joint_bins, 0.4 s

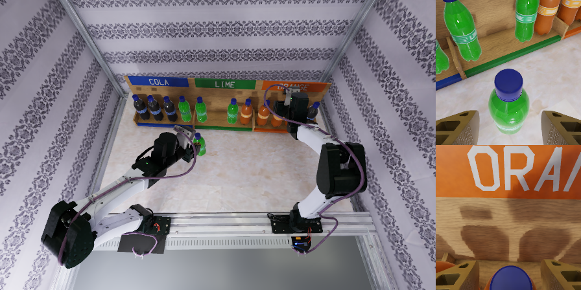R joints 2 97 60 11 3 2, 502 -295 167, 90 -2 -44, -2 -100 0, 47. L joints -31 63 35 0 0 -1, 301 113 163, 74 -46 -50, -53 -85 0, 47. Camera -104 1 848, 49 1 -87, 0 -100 -1

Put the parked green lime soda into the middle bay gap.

128 120 137 111 128 128 127 128 159 136 150 128 128 127
